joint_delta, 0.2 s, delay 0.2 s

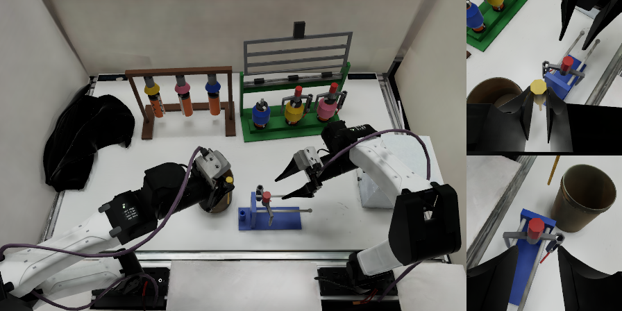R joints 14 85 61 -72 -73 -107, 196 -100 185, -25 92 -28, 93 31 18, 46. L joints -57 50 44 -12 -1 -1, 178 38 249, 54 -78 -31, -82 -57 0, 16. Camera -178 14 954, 52 1 -85, 0 -100 -2

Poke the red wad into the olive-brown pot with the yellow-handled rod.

R497514519470506485499 L440538407669415484484
